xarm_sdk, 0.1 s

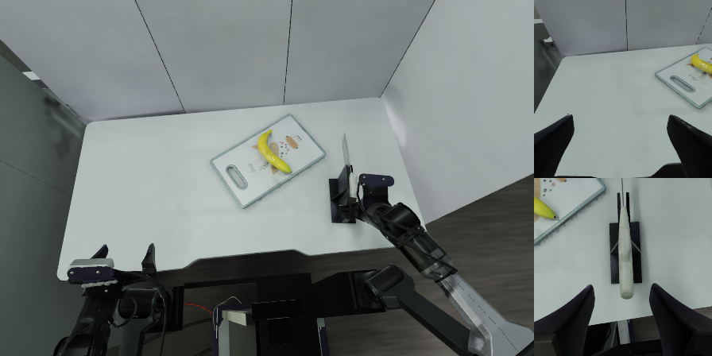R 196 -269 189, 44 -3 -90, -11 -99 -2, 55. L 112 310 252, 87 4 -48, -1 -100 -10, 99. Camera -12 -14 895, 40 -2 -92, -7 -100 -1
right.set_servo_cartesian([196.1, -269.4, 189.5, -178.5, -26.3, -7.1])
right.set_gripper_position(472)
left.set_servo_cartesian([111.9, 309.6, 251.6, -168.7, -60.5, -10.7])
left.set_gripper_position(850)

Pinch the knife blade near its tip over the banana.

right.set_servo_cartesian([212.9, -272.3, 194.3, -180.0, -27.4, -6.0])
right.set_gripper_position(478)
